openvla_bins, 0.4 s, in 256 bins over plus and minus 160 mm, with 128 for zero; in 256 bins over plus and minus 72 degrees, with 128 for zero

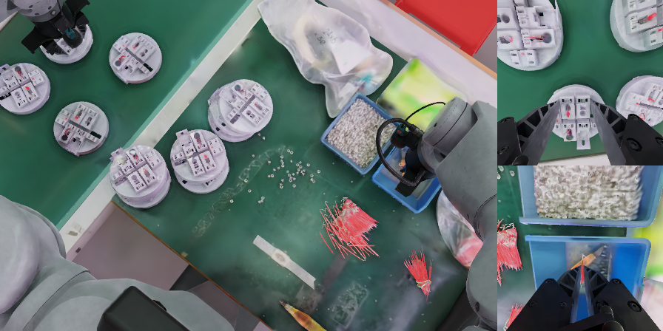R 305 9 953, 0 19 98, 60 -79 16, 2. L -356 -248 1004, 1 19 98, -69 71 -13, 43. Camera 965, 0 -19 -98

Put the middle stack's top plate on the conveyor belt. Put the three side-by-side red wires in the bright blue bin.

128 128 128 128 128 128 127 128 128 128 128 128 128 184
